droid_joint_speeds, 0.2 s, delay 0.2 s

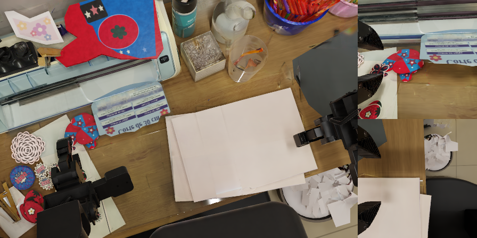R joints 20 -68 12 -116 67 -51 49, 196 -327 71, 1 7 -100, 3 100 7, 72. L joints -9 53 -69 -124 -31 66 -9, 345 228 55, 65 0 -76, -76 0 -65, 40. Camera 150 23 1172, 16 -5 -98, -31 -95 0

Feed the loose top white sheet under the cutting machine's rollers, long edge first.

[-0.11, 0.17, 0.14, 0.15, 0.20, -0.02, -0.05, 0.73, 0.01, 0.27, -0.10, -0.64, -0.19, 0.37, -0.25, 0.62]
